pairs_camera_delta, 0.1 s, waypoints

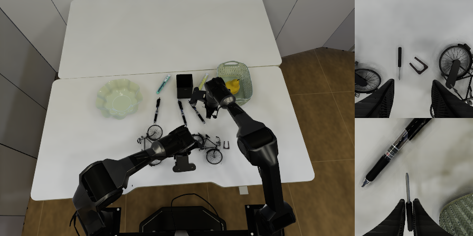R 153 -45 1009, 7 32 95, 29 -91 29, 6. L -2 132 865, -8 32 94, -99 10 -12, 39. Camera 960, -1 -42 -91

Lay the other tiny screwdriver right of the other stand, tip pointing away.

R: position x=+25 y=+37 z=-24 rotation rx=-2.1 ry=+7.3 rz=+15.8 grip=-6 | L: position x=+0 y=+0 z=+0 rotation rx=+0.2 ry=+0.4 rz=-0.2 grip=+1
